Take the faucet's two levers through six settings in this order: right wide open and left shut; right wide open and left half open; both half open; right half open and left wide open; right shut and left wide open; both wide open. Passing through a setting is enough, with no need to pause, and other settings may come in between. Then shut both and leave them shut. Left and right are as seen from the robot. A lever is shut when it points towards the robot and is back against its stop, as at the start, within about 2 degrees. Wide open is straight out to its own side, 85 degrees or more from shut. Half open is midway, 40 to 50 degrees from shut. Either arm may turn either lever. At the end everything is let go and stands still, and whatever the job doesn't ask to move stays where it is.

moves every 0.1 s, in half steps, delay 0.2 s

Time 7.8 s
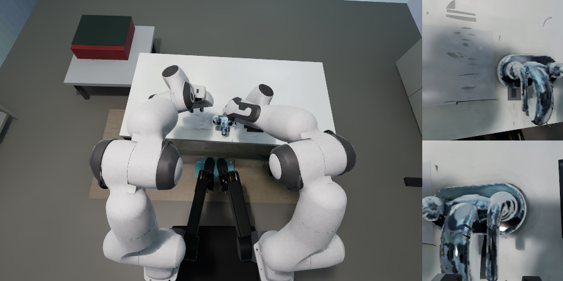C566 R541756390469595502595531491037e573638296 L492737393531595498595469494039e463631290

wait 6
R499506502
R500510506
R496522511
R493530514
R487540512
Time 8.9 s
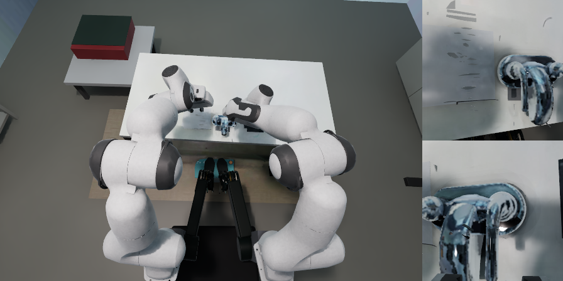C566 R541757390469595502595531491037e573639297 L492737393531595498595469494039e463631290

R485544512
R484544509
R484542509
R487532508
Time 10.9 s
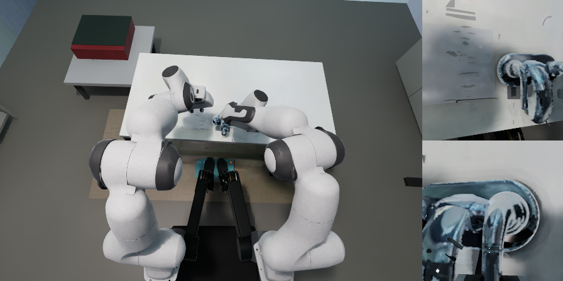C566 R539768391468595501595532500012e573645303 L492737392531595498595469494039e463631290

R533502508497442497490 L561560513
R535502510497442497490 L569568516
R534502512497442497490 L572570517
R533502514498440495490 L569570520
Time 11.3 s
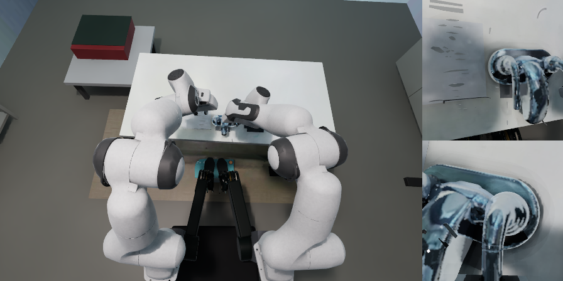C566 R542768391469595493591532526012e576647304 L499743390531595497595468492039e465633292

R532502518498440495490 L568568524
R531502520498442495490 L558568527
R531502522498442495490 L554570528
R528502523498442495490 L545576529
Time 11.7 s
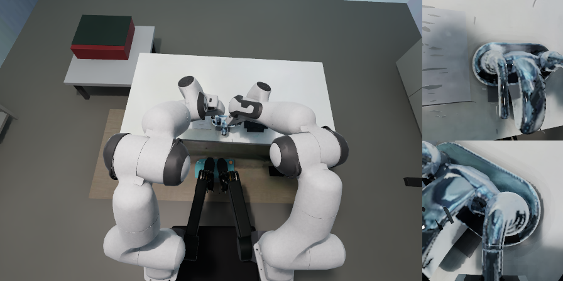C566 R545768392472595484580532551012e578649306 L507751389531595497595469492039e468637296

R527502525498444495490 L539578527
R522502523498458495490 L531564526
R521502524498458495490 L529554527
R520502526499454496490 L527548526
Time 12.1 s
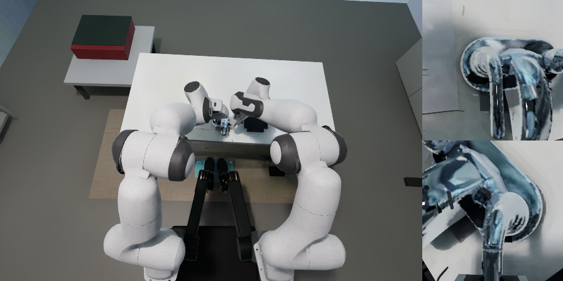C566 R547768394477595478566532568012e579652308 L511759389531595497595469492039e470640300

R519502530499446496490 L525540526
R518502532500444494490 L525538524
R518502534498442493490 L522530523
R516502533500444494490 L520526522
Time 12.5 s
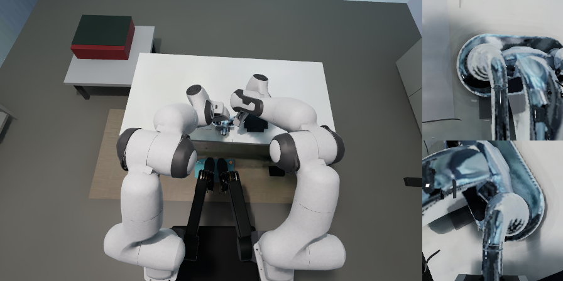C566 R549768396483595473545532584012e579655310 L513764390531595497595469492039e471644302

R513502530500458494490 L517520523
R511502529500460494490 L517516523
R508502531500458494490 L517516523
R507502528501464492490 L518516521
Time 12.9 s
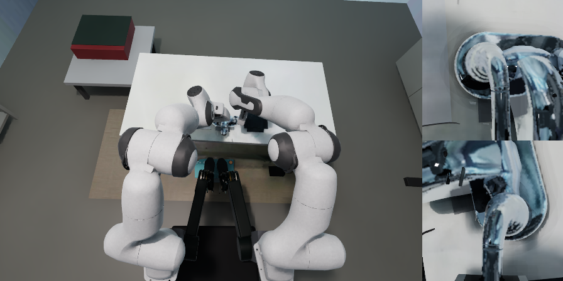C566 R550768399489595470523532592012e579659312 L513766390531595497595469492039e472645303

R507502528501466492490 L516516521
R505502527501468492490 L516516521
R505502523501476492490 L516516521
R503502520501486492490 L516516521
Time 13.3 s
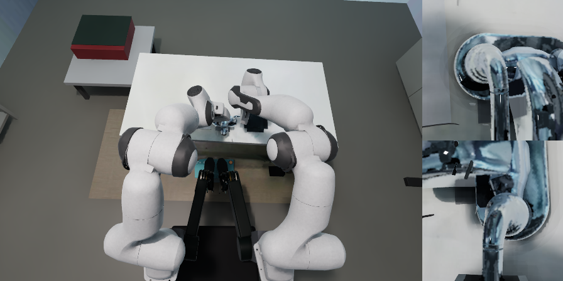C566 R551768401494595469507531595012e579661314 L513765390531595497595469492039e472645303

R504504518501492492490 L515516518
R503504516501496490490 L510514514
R503504516501498490490 L506508508
R504504514501498490490 L498502506
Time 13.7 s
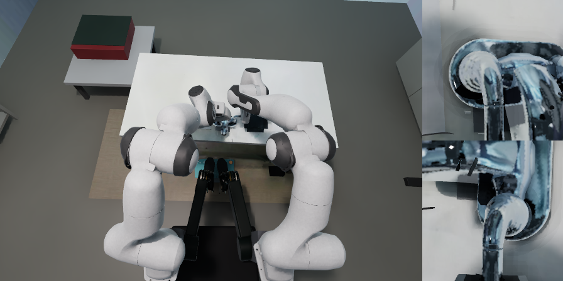C566 R551768401495595469501532595012e578662314 L515767392531595498595469494039e473647305

R504504514501498490490 L495496502
R504504514501498490490 L494494500
R504504514501498490490 L494494500
R504504514501498490490 L494494500
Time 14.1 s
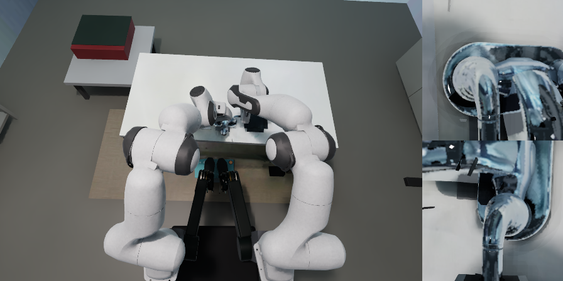C566 R551768401496595468501532595012e578662314 L516768393531595498595469494039e473648306

R504504514501500490490 L492494497
R504504514501500490490 L492494497
R504504514501500490490 L492496497
R504502514501500490490 L492496497
R504504514501500490490 L492496497
R504504514501500490490 L492494497
R504504514501500490490 L492494497
R504504514501500490490 L492494497
R504504514501500490490 L494494498
R504504514501500490490 L494494498
R504504514501500490490 L494494498
R504504514501500490490 L495494496
R504504514501500490490 L497494497
R504504514501500490490 L497494497
R504504514501500490490 L497494497
R504504514501500490490 L497494497500502500486
R504502514501500490490 L497494497500502500486
R504504514501500490490 L497496497500502500494
R504504514501500490490 L497496497
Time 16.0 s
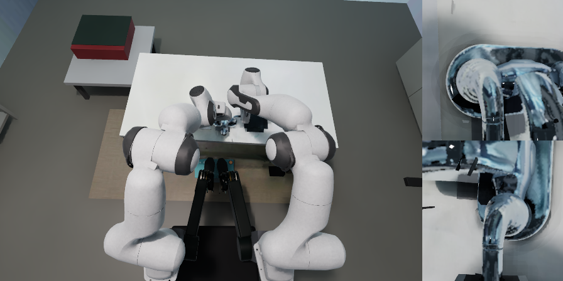C566 R551768401496595468501532595012e578662314 L516768393531595498595469494023e473648306

R504504514501500490490 L498496495500502500493
R504504514501500490490 L498496495
R504504514501500490490 L498496495500502500494
R504504514501500490490 L497496497
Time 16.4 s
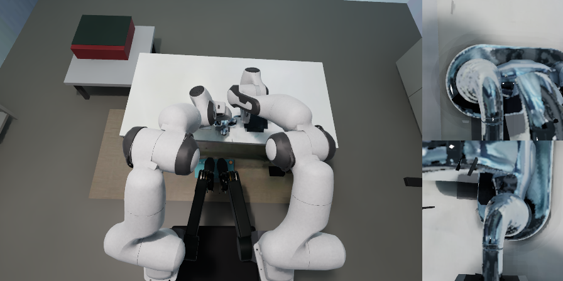C566 R551768401496595468501532595012e578662314 L516768393531595498595469494013e473648306

R504504514501500490490 L488496498499514502487
R504504514501500490490 L480498497499528502489
R504504514501500490490 L472498501499544502489
R504504514501500490490 L463498502497554501489
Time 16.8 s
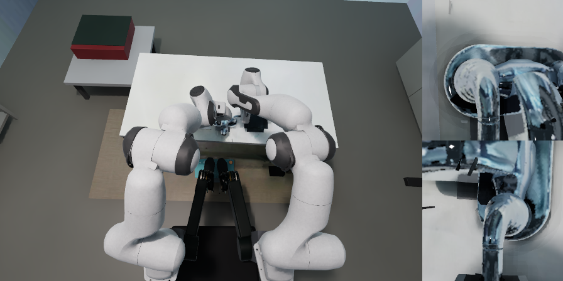C566 R551768401496595468501532595012e578662314 L516768393531595498595469491011e473648306

R504504514501500490490 L462498506496562501490
R504504514501500490490 L461498507496564501490
R504504514501500490490 L462498510496564501490
R504504514501500490490 L462498512496564499490
